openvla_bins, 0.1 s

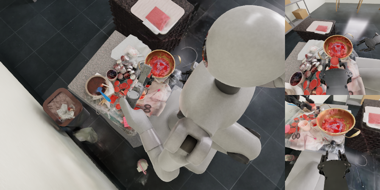R 257 -112 1246, -74 -10 66, 35 -91 25, 44. L 31 -116 1159, 34 -57 75, 90 41 -10, 35. Camera 1243, 1 -25 -97

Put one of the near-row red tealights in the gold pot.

128 128 128 128 128 128 153 141 112 133 129 129 132 74
